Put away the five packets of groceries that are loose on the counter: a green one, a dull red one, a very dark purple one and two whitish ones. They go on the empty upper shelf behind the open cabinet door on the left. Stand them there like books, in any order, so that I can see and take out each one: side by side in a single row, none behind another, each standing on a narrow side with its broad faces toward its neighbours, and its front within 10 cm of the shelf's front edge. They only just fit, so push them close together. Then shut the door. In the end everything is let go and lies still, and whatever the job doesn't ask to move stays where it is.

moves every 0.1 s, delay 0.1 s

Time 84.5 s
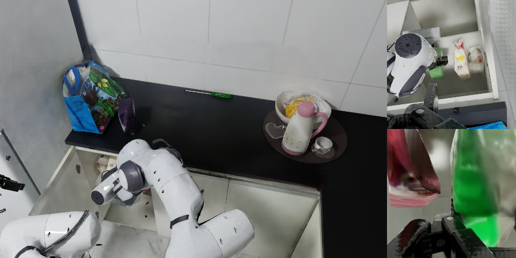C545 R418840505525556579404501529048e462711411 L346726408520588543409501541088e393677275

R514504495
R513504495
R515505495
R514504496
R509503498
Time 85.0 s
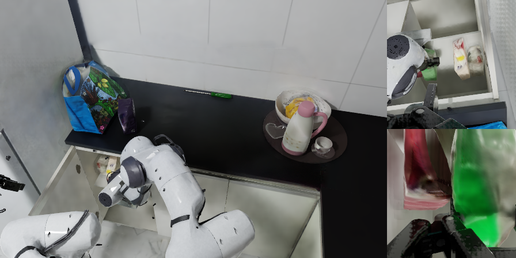C545 R426841504524556579404501529048e464708413 L346726408520588543409501541088e393677275

R507505497
R507506497
R509507497
R510509497
R508508497
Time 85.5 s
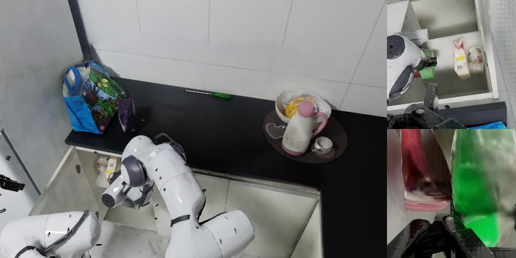C545 R429841503524555580404501528048e465707413 L346726408520588543409501541088e393677275

R505506498e508504505
R504506497e508504505
R504506497
R503506497
R503506497
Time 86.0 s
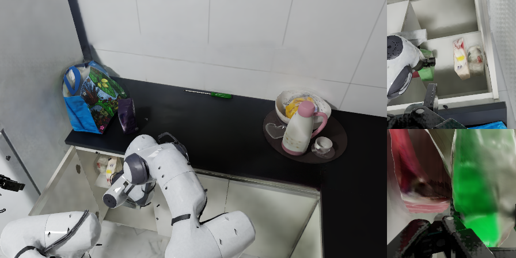C545 R430842503524555580404500528048e467707414 L346726408520588543409501541088e393677275

R503506497
R503506497
R503506497
R503506497
R503506497
R503506497
R503506497
R503506497
R503506497
R503506497
R503506498499501500526
R503506498499501500526
R502505496499501500526
R501503496500500500520
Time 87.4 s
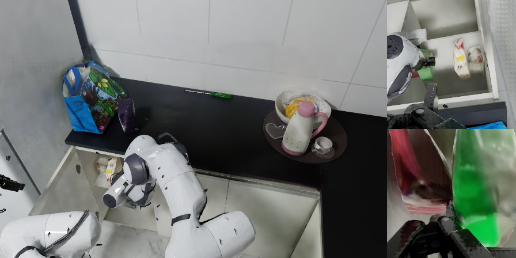C545 R431843502525556579404501529059e467707414 L346726408520588543409501541088e393677275

R494492486501500501511
R489485474
R491486478
R494485480e502482500
R496485478e505481502
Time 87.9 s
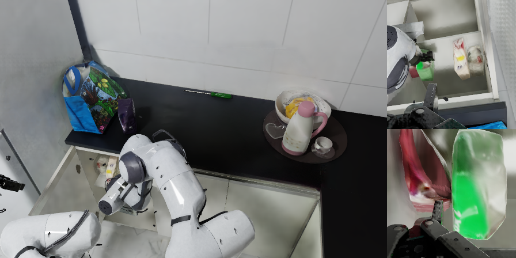C545 R428840494525556579404501529074e464701412 L346726408520588543409501541088e393677275

R494482473499500500500
R494466472499499498500
R498455470498500497500
R502444468497500497500
R503443469497500497500
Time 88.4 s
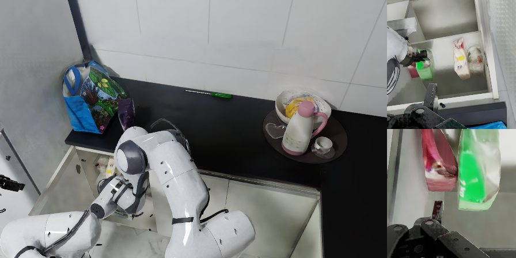C545 R426826480526557578404504529074e465686410 L346726408520588543409501541088e393677275

R503446473497500497500
R503446474497499497500
R501443480497498498500
R501441484498497499500
R499440491498496500500
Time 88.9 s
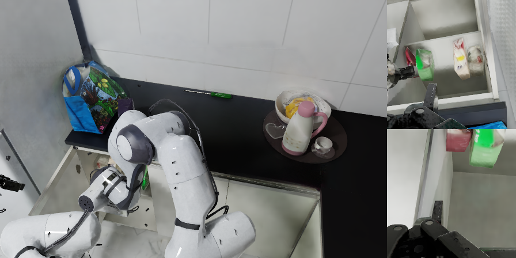C545 R427797467527560575404510527074e472659400 L346726408520588543409501541088e393677275

R499440495498495500500
R497440502499494501500
R497442507500493502500
R496444511500492503500
R496444513500491503500
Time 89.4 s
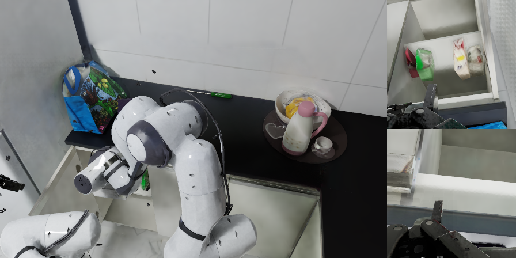C545 R425767468518561577402509516074e483639384 L346726408520588543409501541088e393677275

R497443517500490503500
R498445518500490503500
R500448524499488502500
R502450528499486502500
R507459533499484502500
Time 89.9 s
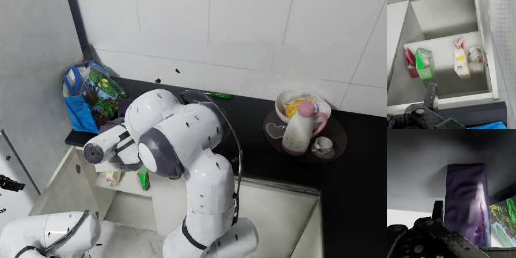C545 R424741477503562579400505500074e493629370 L346726408520588543409501541088e393677275

R510467534499482501500
R508480527499486501500
R504486521499490501500
R498495508500495500500
R498498502
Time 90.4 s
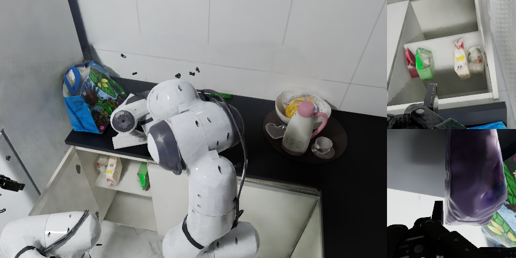C545 R428725492481563575403502475074e499629371 L346726408520588543409501541088e393677275

hold
R499499498
hold
hold
hold
hold
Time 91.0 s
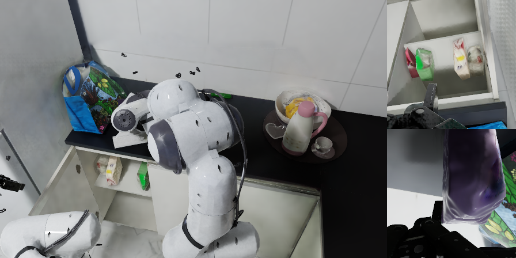C545 R428725492481563575404502474074e499629372 L346726408520588543409501541088e393677275

hold
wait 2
R498508510499500500513
R496516519499500499513
R496516518499500500512
R495513516
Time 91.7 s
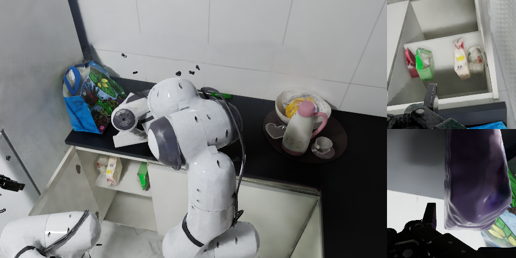C545 R427729496481564575403502474087e498631376 L346726408520588543409501541088e393677275

R496507512
R496510514
R496511512
R497507510
R497505507
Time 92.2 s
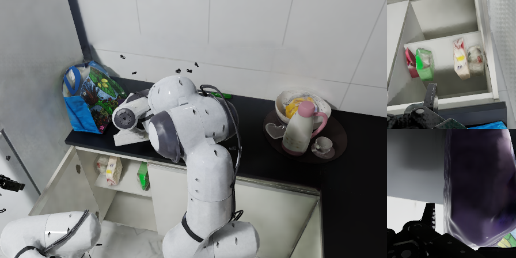C545 R426734502481564575403502474087e497635383 L346726408520588543409501541088e393677275

R497506507
R497506507
R498505507
R498505506
R498504505
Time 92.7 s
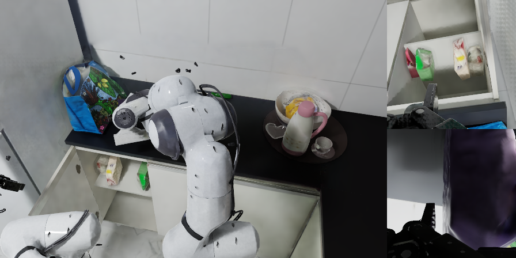C545 R425736505481564575403502474087e497637387 L346726408520588543409501541088e393677275

R499503503
R500501502
R500500501
hold
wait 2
R499501500500500500460
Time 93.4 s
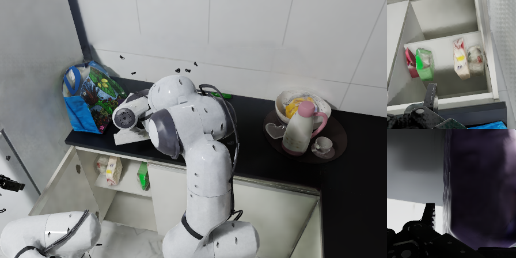C545 R425737506481564575403502474087e497637388 L346726408520588543409501541088e393677275

R499501501500500500460
R499501501500500500460
R500501501500500500460
R500501500500500499460
R500502499500500499460
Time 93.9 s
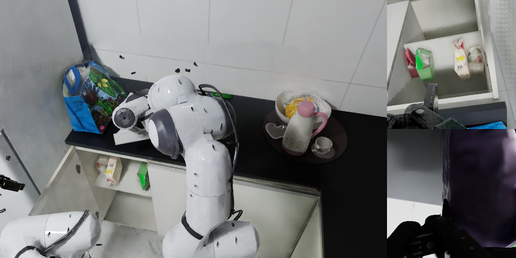C545 R424737507481563575403502474060e497638388 L346726408520588543409501541088e393677275

R501502500500500500460
R501502500500500500460
R500477498
R499453497
R496449485500502501490
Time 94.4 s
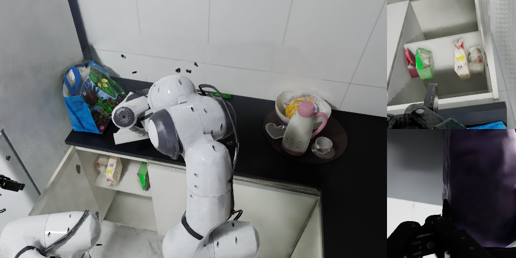C545 R424736506481564575403502474060e497637388 L346726408520588543409501541088e393677275

R494468472499505502490
R493492470497505501490
R493490473499505501490
R494488471499506502490
R494493467499506502490
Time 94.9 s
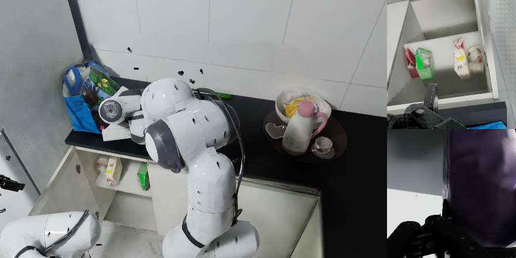C545 R421722494485566574402498481060e497630372 L346726408520588543409501541088e393677275

R492492468499506501490
R493492469499506502490
R493494470499505502490
R493495469499505502490
R493497469499507502490
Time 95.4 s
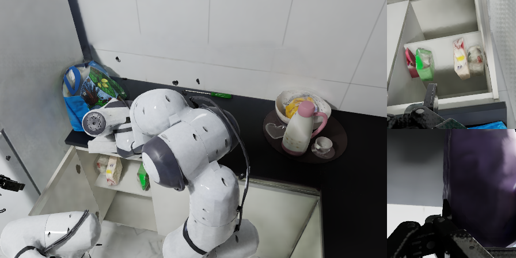C545 R417721477490568573401495491060e496626360 L346726408520588543409501541088e393677275

R493499470499506502490
R492504471500506501490
R493510474499506501490
R493512476499505501490
R491515480500505501490
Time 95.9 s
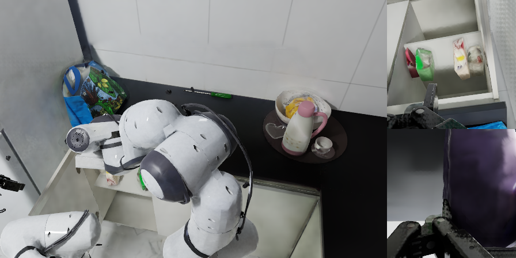C545 R414725463496570571400493501060e495625354 L346726408520588543409501541088e393677275

R494521484501505501490
R493523486501504500490
R492523491501503500490
R494524495502503500490
R493525495502503500490
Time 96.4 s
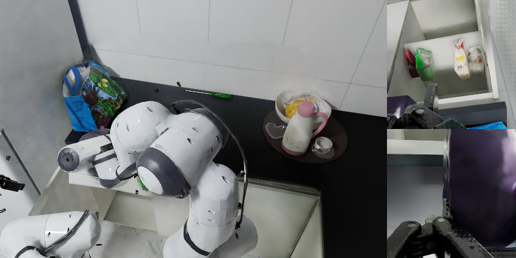C545 R411737454501571570401493509060e492626358 L346726408520588543409501541088e393677275

R494526499
R493525502502502500490
R495526502
R494527503502501500490
R494526504503501500490
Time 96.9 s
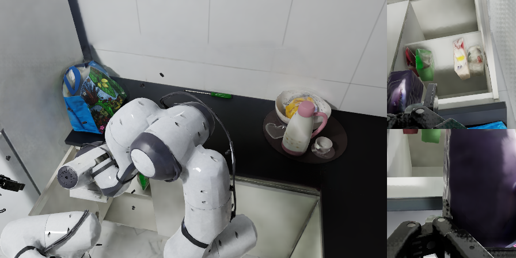C545 R409756452505571570401494513060e486632372 L346726408520588543409501541088e393677275

R495526504503502499490
R494528505
R494526506
R495526505502501500490
R495527506
